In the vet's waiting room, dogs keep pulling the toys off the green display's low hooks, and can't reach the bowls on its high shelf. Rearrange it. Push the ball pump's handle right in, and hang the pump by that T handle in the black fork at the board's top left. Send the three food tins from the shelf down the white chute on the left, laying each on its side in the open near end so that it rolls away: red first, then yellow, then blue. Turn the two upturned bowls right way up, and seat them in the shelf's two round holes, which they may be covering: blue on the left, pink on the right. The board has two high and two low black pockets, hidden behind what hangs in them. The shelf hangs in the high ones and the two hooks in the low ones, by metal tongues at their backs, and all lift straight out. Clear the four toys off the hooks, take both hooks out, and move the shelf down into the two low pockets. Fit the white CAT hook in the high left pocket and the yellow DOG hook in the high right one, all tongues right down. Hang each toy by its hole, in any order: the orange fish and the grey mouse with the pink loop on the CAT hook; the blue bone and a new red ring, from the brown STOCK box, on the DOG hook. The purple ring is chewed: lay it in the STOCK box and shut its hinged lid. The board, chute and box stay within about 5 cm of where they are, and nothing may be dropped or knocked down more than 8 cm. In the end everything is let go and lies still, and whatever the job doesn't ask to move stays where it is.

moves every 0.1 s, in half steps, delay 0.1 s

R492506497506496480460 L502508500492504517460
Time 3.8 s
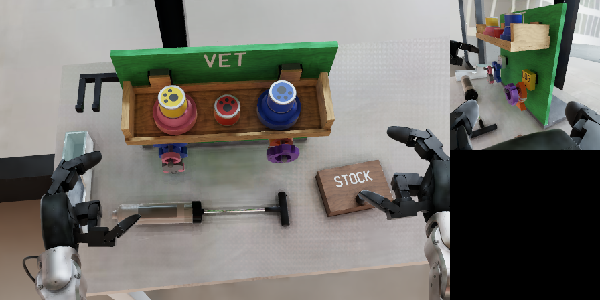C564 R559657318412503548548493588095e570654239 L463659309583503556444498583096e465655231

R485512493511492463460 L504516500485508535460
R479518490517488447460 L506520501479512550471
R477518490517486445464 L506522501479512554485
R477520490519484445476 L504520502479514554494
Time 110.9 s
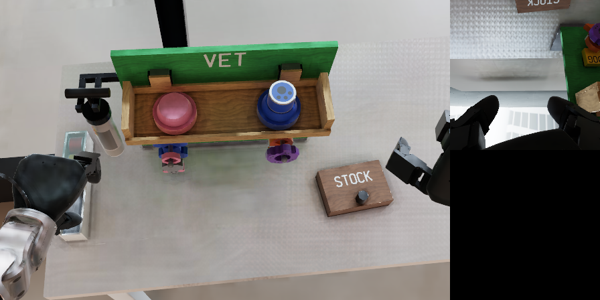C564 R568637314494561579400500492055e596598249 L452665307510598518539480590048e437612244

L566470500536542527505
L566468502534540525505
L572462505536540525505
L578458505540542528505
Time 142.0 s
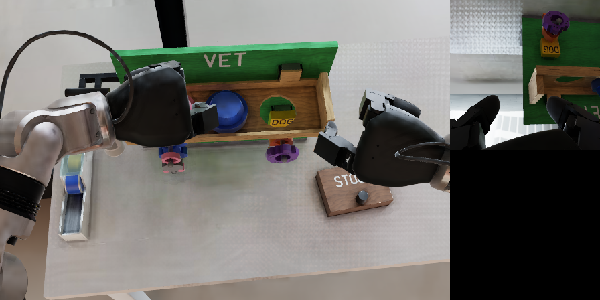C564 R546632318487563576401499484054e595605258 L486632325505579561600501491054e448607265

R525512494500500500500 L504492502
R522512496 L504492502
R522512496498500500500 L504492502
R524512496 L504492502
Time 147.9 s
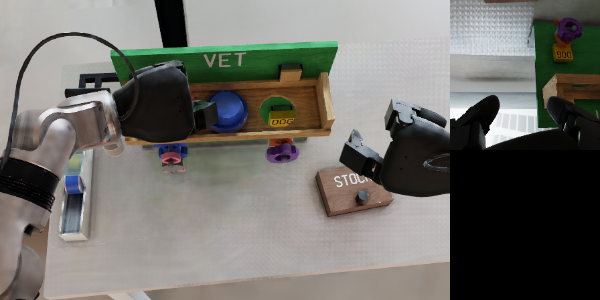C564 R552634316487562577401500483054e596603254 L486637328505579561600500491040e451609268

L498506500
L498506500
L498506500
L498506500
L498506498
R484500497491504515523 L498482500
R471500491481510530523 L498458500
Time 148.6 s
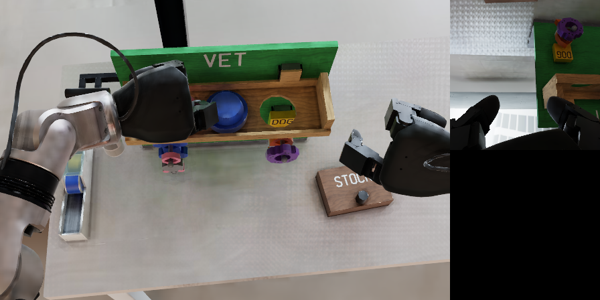C564 R552634316487563577401499484056e596603254 L486637328505579562600500491040e450609268

R459500486472514544519 L509446487497496486490
R455498484470514547513 L524442474497492466490
R455496486469514549509 L537452463497488447490
R459496486469514549507 L548458460497488440490
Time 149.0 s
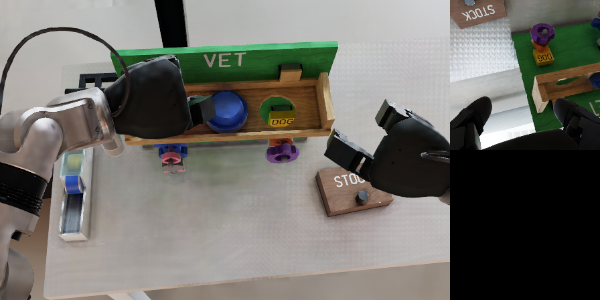C564 R545635314475571566405470496071e596605255 L487631325510580559599489498040e448609265

R461496486471514550506 L545462464497488440490
R463496487471514550506 L541460468497488442490
R465494489471514550505 L535464471495488441490
R465492489474514548505 L533468473491486439490
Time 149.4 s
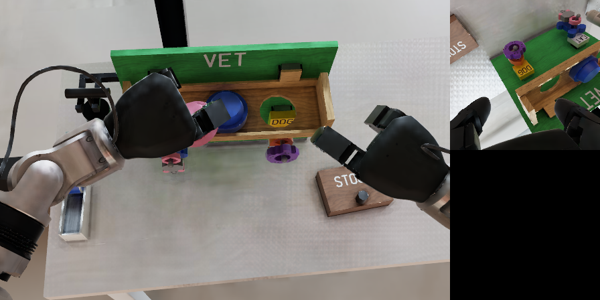C564 R539635311462573557416447511072e595608256 L492629319528577557592462507040e443614259

R467492489473512550505 L532470475490486439490
R467492489473512550505 L528472474490484439490
R471492491473512550505 L526476476488484439490
R471492491473510550505 L528480476488486439490e504550482
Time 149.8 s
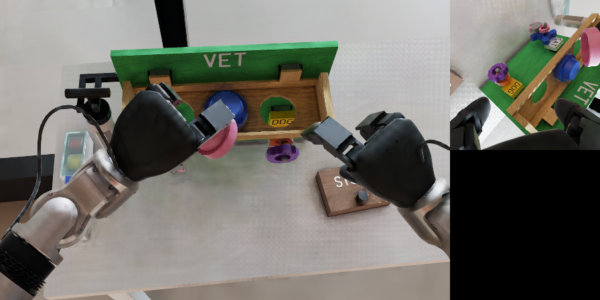C564 R533635310444568547439427531072e595614257 L498628314550568554569431522040e442621254

R473492491473510550505 L528482478487488441490e509554487
R473490491473508552505e492548501 L526482480487488445490
R474490494475508552505e490550499 L515480489493492465490
R476486496477508552500 L509484495500496482490
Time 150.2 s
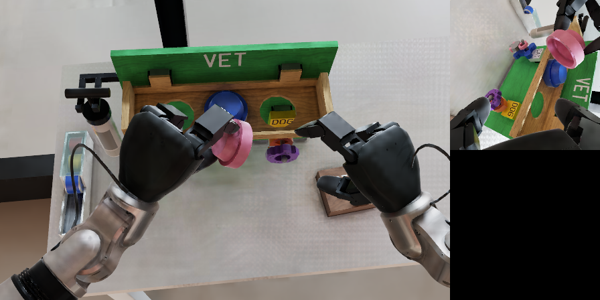C564 R530636308430558541462421548073e594620258 L502628311564556553546417533040e443628251

R478484498477506550500 L502486498503500494490
R478488496475504550500 L504490496
R478490498473502552500 L504490496
R480490500473502552500 L504490496
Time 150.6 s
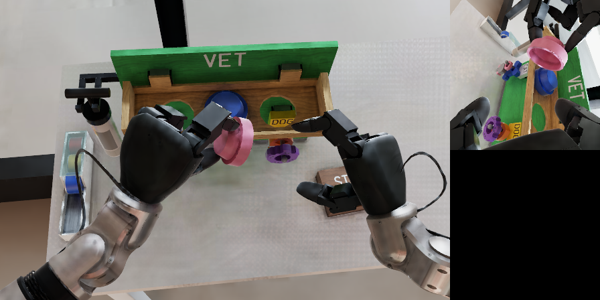C564 R526635308416541536489423563073e591628258 L502627311565554554542416535040e443629251

R482490502473500552500 L504490496
R480490502473498550500 L504490496
R479490506473496550500 L504490496
R479490508471492550500e470542495 L504492496
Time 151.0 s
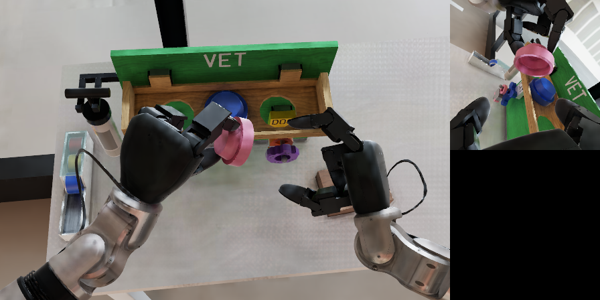C564 R523635309407521531512436576073e587635257 L502627311565554554542416535040e443629251

R475488508476490544500e470538499 L502494498
R473484508479490536500
R458474502490494521500
R446466499497496512500
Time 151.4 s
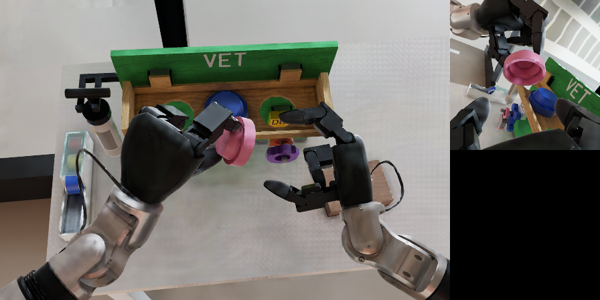C564 R519634311403502526522454586073e582641258 L502626311566553553541415534040e443629251

R458476494
R479490492
R491494493
R491490491
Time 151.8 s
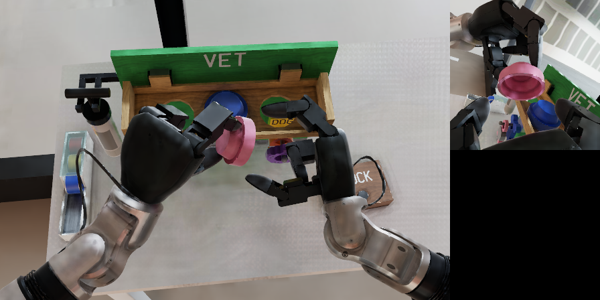C564 R514632312403501526523456587073e579642261 L502626311566553553541415533040e443629251

R491490491
R491488491504498502500
R493488493504496502500
R491488493506496503500
R491488493506496503500
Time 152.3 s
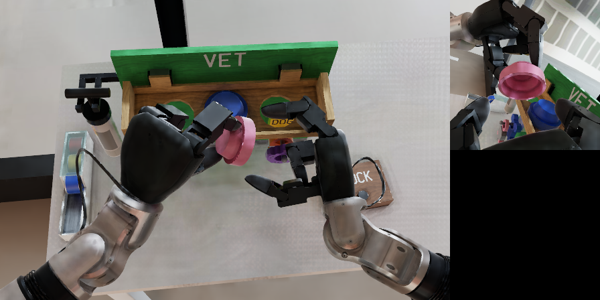C564 R514632312403501526523457587073e578642261 L502626311566553553541415533040e443629251

R493488493506498503500
R493488491506496503500
R493488493506496503500
R493488493506496503500
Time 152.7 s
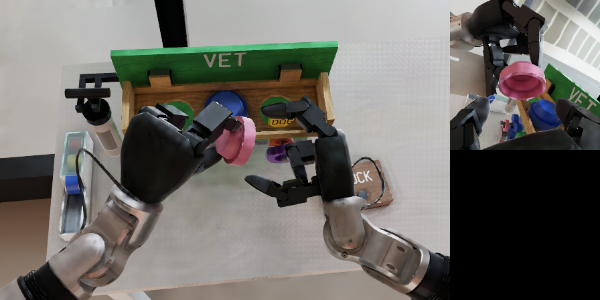C564 R514632312403501526523457587073e578642261 L502626311566553553541415533040e443629251

R493488493506498503500
R493488493506498503500
R493488493506498503500
R493488491506498503500
R493488493506498503500
R493488491506496503500
R493488491506496503500
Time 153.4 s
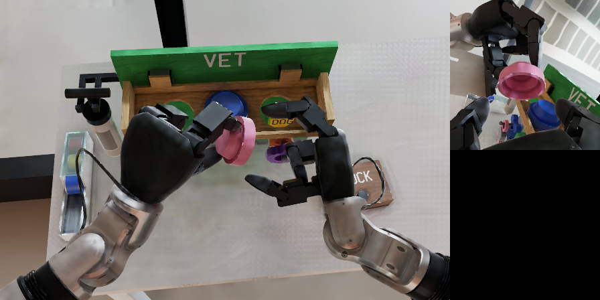C564 R514632312403500526523457587073e578642261 L502626311566553553541415533040e443629251

R493488491506496503500
R493490493
R493490493
R493490493
R493490491
R493490491
R483486492
R475482492506498501500
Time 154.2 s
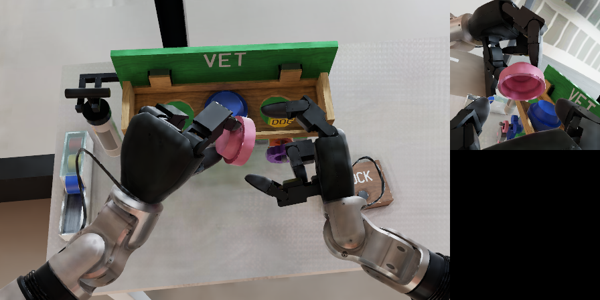C564 R513632312403500526523457587073e578642262 L502626311566553553541415533040e443629251

R470480493506500499500
R475482492
R481484492
R483484492
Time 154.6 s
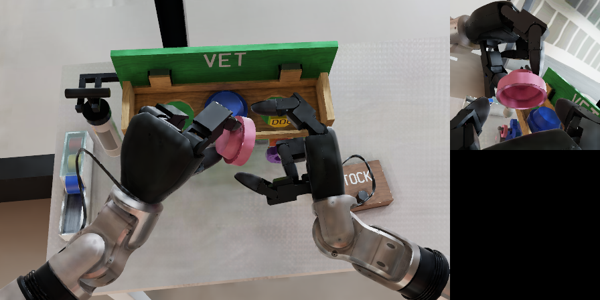C564 R510630312404501527524456587073e576643264 L502626311566553553541415533040e443629251

R481482492506496503500
R477482490506496503500
R479484490504496502500
R485486493504498502463
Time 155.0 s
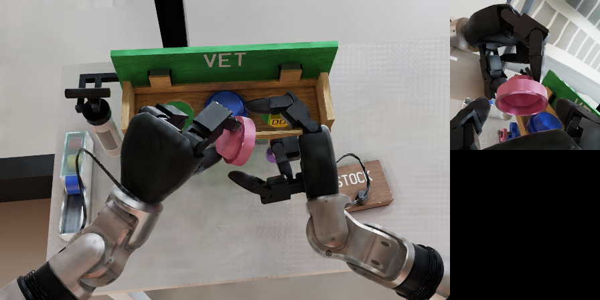C564 R508629312404501527523455586073e574643265 L502626311566553553541415533040e443629251

R489488493504498502463
R491488491506496503473
R493486493506496503482
R493486493506496503482
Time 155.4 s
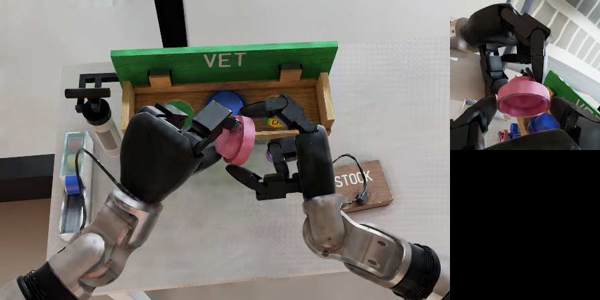C564 R507629312404501527523456587059e573643265 L502626311566553554541415533040e443629251

R493486493506496503482
R493486493506498503490
R493486493506498503490
R493488493506498503490
R493488493506498503490
R493488493506498503490
R493488493504496502490
R493488493504496502490
R493488493
R495488493
R495488493
R495488493
R495488493
R495488493
R495488493
R495490493 L500502498500500500526
R494490495 L500502500500500500526
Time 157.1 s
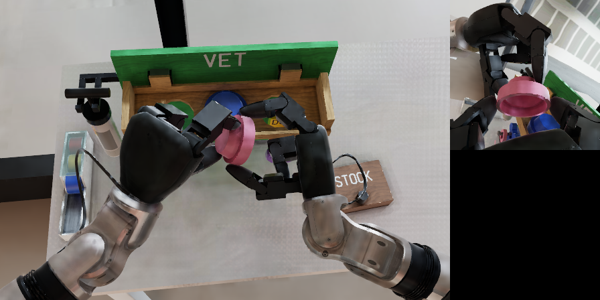C564 R507629312404502527523455586059e573643266 L502625311566552554541415533040e443629251

R494492495 L500502500500498500518
R496496498 L500502500500498500513
R496498496 L500502500500498500510
R496498496 L500502502500500500508
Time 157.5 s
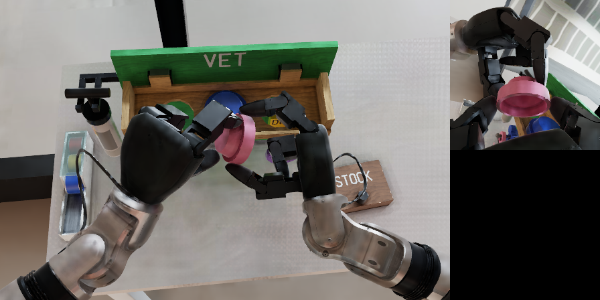C564 R507628311404500527524455586059e573643266 L502626311566553554541415533052e443629251

R494498495 L500502502500500500507
R494498495 L498502502500500500507
R494498495 L498502502500498500506
R509504495507494495490 L476490502500498500506
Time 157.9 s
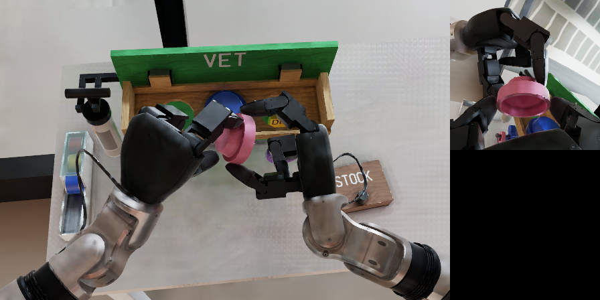C564 R507628311404500527524454586059e574642266 L502626311566553554541415533054e443628251

R523508494513492489490 L452478502500498500505
R522504496526490478490 L442480503505500509509
R516502501533488471490 L445486505510500519509
R510502503537486463490 L453494504516502528508
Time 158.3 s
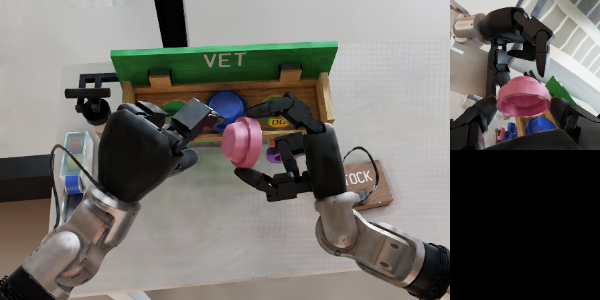C564 R509627310402505520514444582059e578640265 L495624310564556553545417533056e440624248

R510502505539486463490 L458500502517500532507
R509502507542486462490 L460502502521502536506
R511504509542486462490 L462504503521502538506
R513506511542488462490 L460504502521502538505
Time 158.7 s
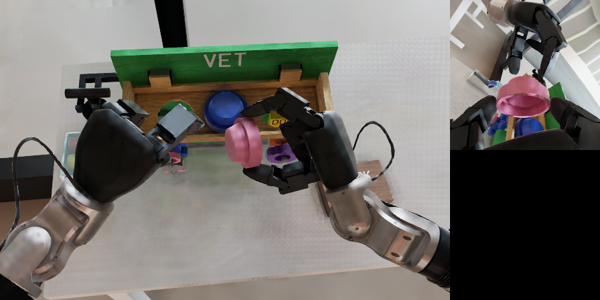C564 R510626310404525512488423562059e582633267 L488626310552564557564427524059e438618245

R513506513542488462490 L460506502519502538505
R513506515542490462490 L460506502519502538505
R514506519542490462490 L460506502519502538505
R516508522542490462490 L458506502519502538505
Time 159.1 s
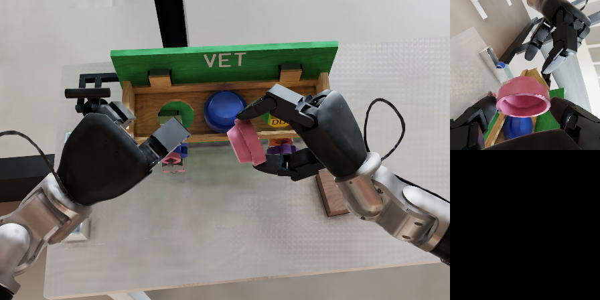C564 R511626310409540511467415541059e583628269 L483628309540569561578440517059e438615244

R518508524542490462490 L457506504521504538505
R520510526540490459490 L457506504521504538505
R520510528540490459490 L458508502519502538505
R521510530538492459490 L458506502518502540505
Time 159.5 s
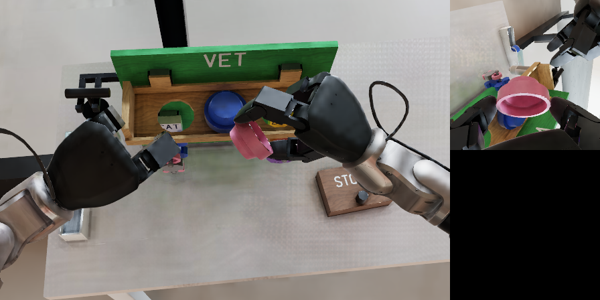C564 R512626313421559516442420510059e583622272 L476630309525570567592460508059e437611242

R523510532538492459490 L458506502518502540505
R523510536538492459490 L457506504520502540505
R523512536538490459490 L456506502519502538505
R525514538536488461490 L456506502520502540505
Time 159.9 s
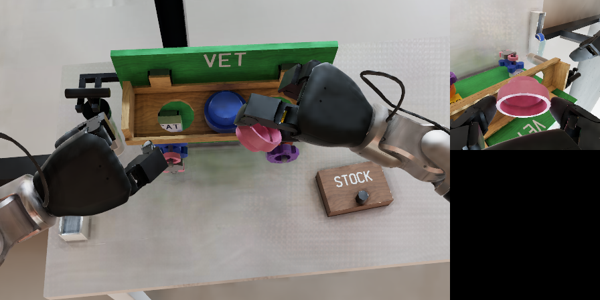C564 R514628316436573525423438485059e581617276 L470632309510568573599483502059e437609241

R525514538534488461490 L454506502520502542505
R524514542532488459490 L468502503516502528505
R524516542530486459490 L482498504509500513500
R528518547528484458490 L490496503
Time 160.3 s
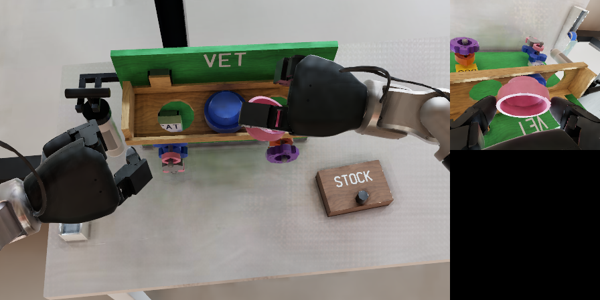C564 R516630320451580534414461466059e576612280 L465634309500563577600500500060e437607240

R530520547528484458490 L492494503
R534522549526484458490 L492494503
R533524551524484460490 L492494503
R531516539514492475490 L494494503
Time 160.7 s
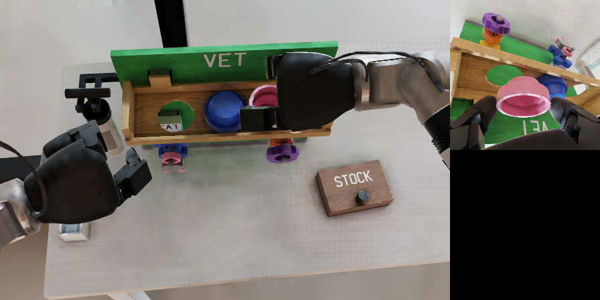C564 R518633326466584542415492448059e568606284 L465634309500563578600501500060e437607239

R528508525505502488490 L494494503
R519498514500506500490 L494494503
R507494509502506504490 L494494503
R503492508502506504490 L494494503
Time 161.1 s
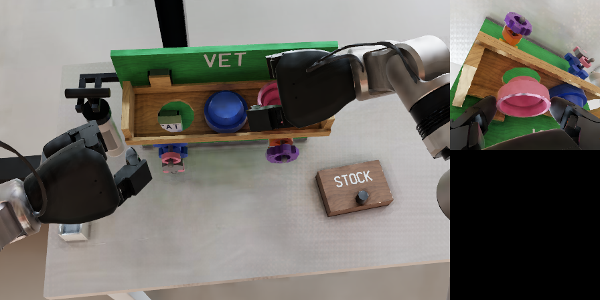C564 R521636329473586544416502445059e563604286 L465634309500563578600501500060e437607239

R503490508501504506490 L494494501
R501490508501504508490 L496494502
R501490508501504506490 L498496502
R503490508502504504490
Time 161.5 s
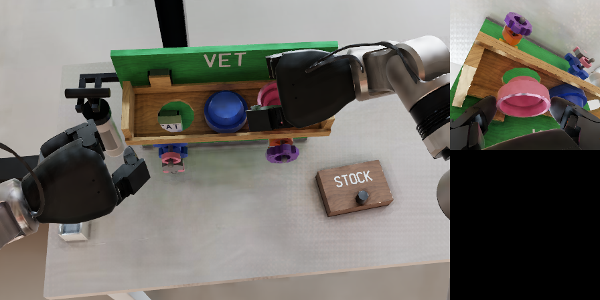C564 R521636329473586544417502445059e563604286 L464634309499562578600501500060e437607239

R505490511501506506490
R503490508501504506490
R503492508501504506490
R503492508501504506490
R505492509502504504490
R505492509502504504490
R505492509502506504490
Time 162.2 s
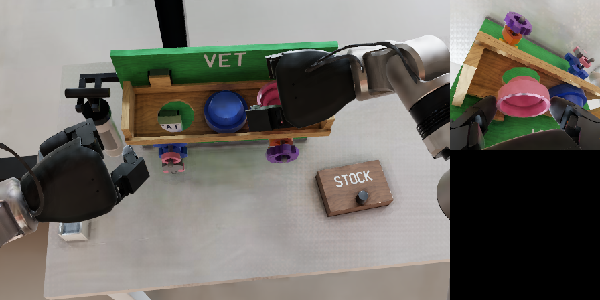C564 R521636329473586544417502445059e563604286 L464633309499562578600501501060e437607239

R503490508501506506490
R503490508501504506490
R501490508501504508490
R503490508501504506490
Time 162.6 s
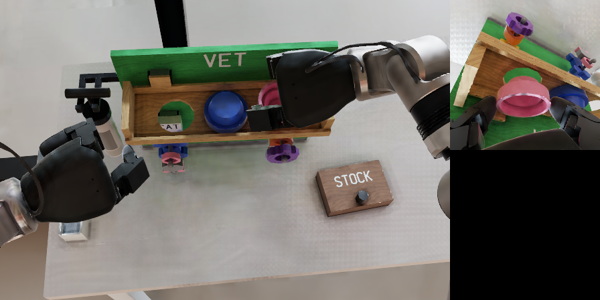C564 R521636329474586544416503445059e563604285 L464633309499562578600501501060e437607239

R503492508501504506490
R505492509501506506490
R503492508501504506490
R503492508501506506490
R503490508501504506490
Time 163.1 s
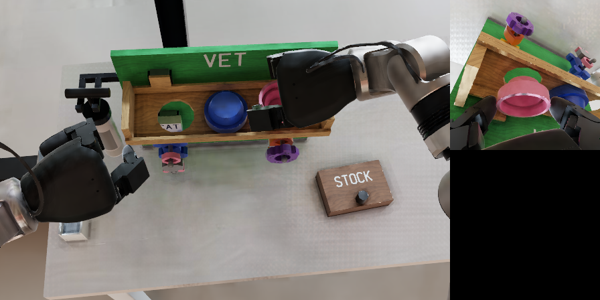C564 R521636329474586544416503445059e564604285 L464633309499562578600501500060e437607239

R503490508501504506490
R503490508501504508490
R503492508501504506490
R503492508501504506490
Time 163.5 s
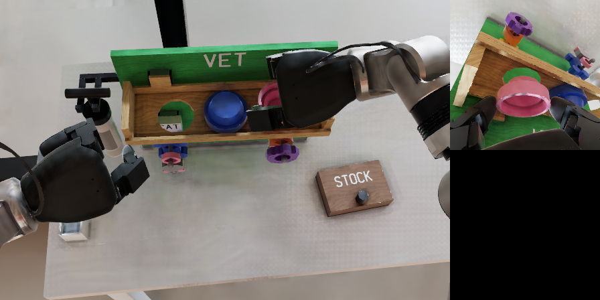C564 R521636329474586544417503445059e564604285 L464633309499562578600501500060e437607239

R503498510501506506490
R503504512503506506490
R503508514503506506490
R503502512503506506490
R503504512503506506490
R505508511503506506490
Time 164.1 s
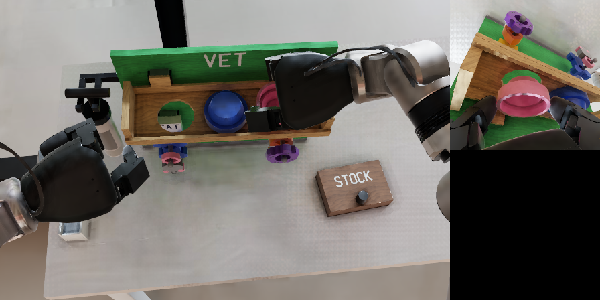C564 R521638330473585546416503446059e564605286 L464633309499562578600501500060e437607239

R505506512503506506490
R505504511501504506490
R505506512501504506490
R505508511502504504490
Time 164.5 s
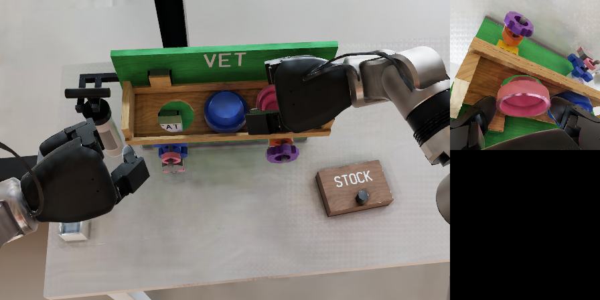C564 R521640330473584546416503445059e564606286 L464633309499562578600501500060e437607239

R507502511502506504514
R505498509502506504514
R507496509500506504510
R505496509499506506507
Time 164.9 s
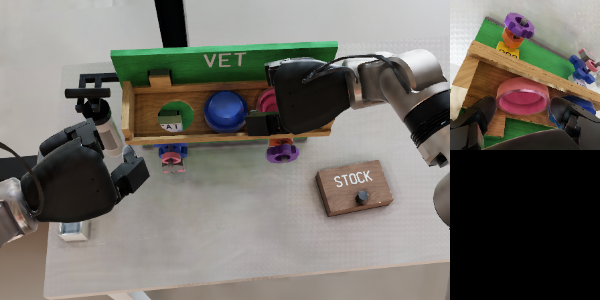C564 R521641331474584547416504446061e564607286 L464633309499562578600501500060e437607239

R505494509499506506506
R503494506501504506506
R505494507501504506505
R505494509501504506505
R505494509499506506505
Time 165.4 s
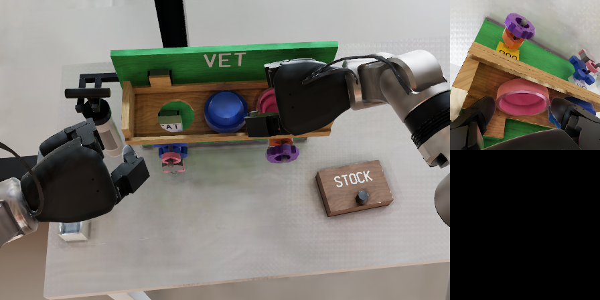C564 R521641330473584547416504446062e564607286 L464633309499562578600501500060e437607239

R505494509499506506505
R505494509500506504505
R505494509499506506505
R505494509499506506505
R503492508501504506505
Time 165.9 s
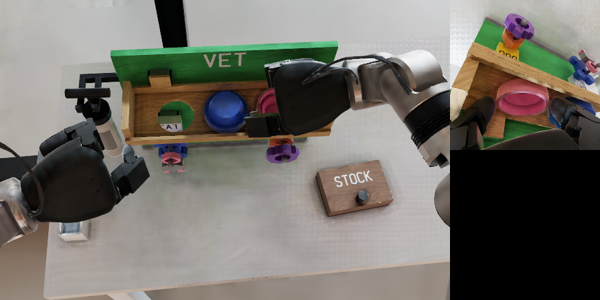C564 R521641330473584546416503445062e564607286 L464633309499562578600501500060e437607239

R503494508501504506505
R503494508501504506505
R505494509499506506505
R505494509500506504505
R505494509500506504500
R503494508499504506500
R503494508501504506500
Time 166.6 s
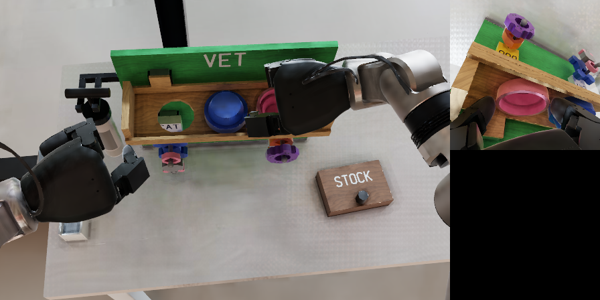C564 R521641330473584546416503446063e564607286 L464633309499562578600501500060e437607239

R505492509502504504500
R505492509502506504500
R507492509502506504500
R505492509502506504500
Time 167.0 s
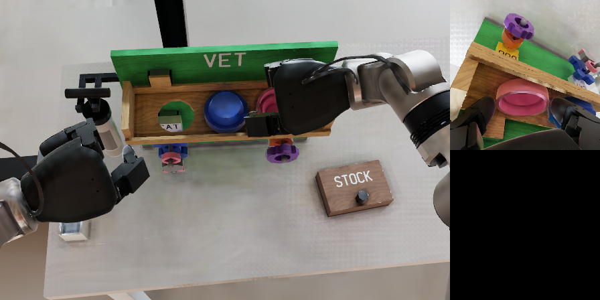C564 R521641331473584546416503446063e564607286 L464633309499562578600501500060e437607239

R505492509501506506500
R505492511499506506500
R505492511499506506500
R505492509499504506500
